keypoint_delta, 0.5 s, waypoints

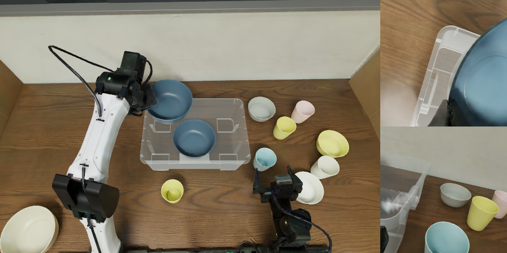R 269 701 231, -2 8 100, 97 -23 3, 93. L -148 632 437, 3 90 43, 94 -18 30, 2. Camera 883, 1 87 49, 100 -1 0

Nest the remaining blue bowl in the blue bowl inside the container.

R500500500500500500500500500 L566595477528504480535502493
